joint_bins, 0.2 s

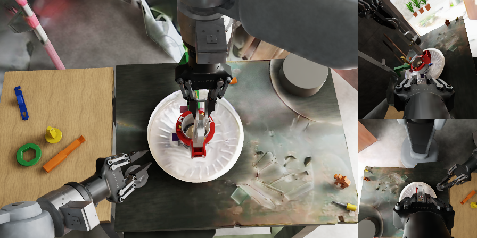R joints 47 89 -85 69 37 41 -85, 443 48 255, -23 -2 -97, -12 99 0, 21. L joints -22 -4 108 -129 -20 6 -14, 401 153 119, 66 -56 -49, -72 -31 -62, 26. Camera 92 60 959, 43 4 -90, 8 -100 0

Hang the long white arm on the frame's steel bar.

126 128 128 128 126 128 129 0 128 128 128 128 128 128 128 64
